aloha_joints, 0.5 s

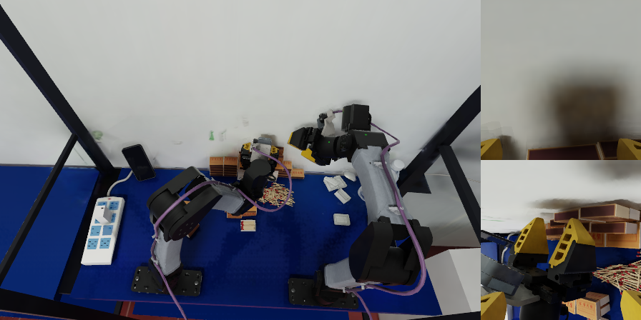R joints -2 85 78 -51 -42 20, 356 -131 250, 42 65 -63, 2 -70 -71, 67. L joints -44 107 47 53 -38 -5, 411 -25 165, 99 -10 -11, -10 -100 1, 66. Camera -133 26 881, 56 2 -83, 7 -100 3
[-0.769, 1.872, 0.813, 0.920, -0.664, -0.091, 0.71, -0.030, 1.490, 1.365, -0.886, -0.729, 0.354, 0.72]

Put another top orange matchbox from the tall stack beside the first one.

[-0.764, 1.902, 0.815, 0.915, -0.658, -0.097, 0.72, -0.030, 1.490, 1.365, -0.886, -0.729, 0.354, 0.71]
